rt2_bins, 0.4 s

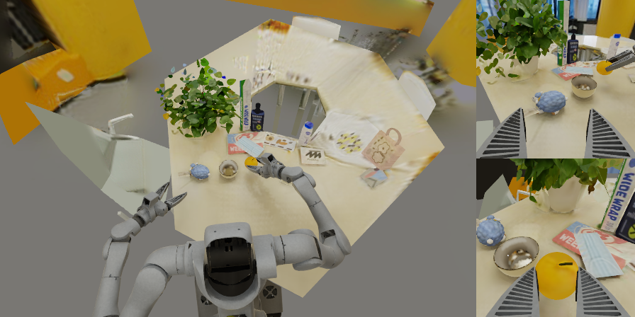R 543 -144 115, 61 50 -61, 63 -78 -1, 62. L 389 257 192, 74 -52 -44, -57 -82 0, 99. Camera -140 -25 1325, 51 -3 -86, -9 -100 -2

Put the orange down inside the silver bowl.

0 125 161 133 128 126 137 137 128 128 128 128 128 128 40
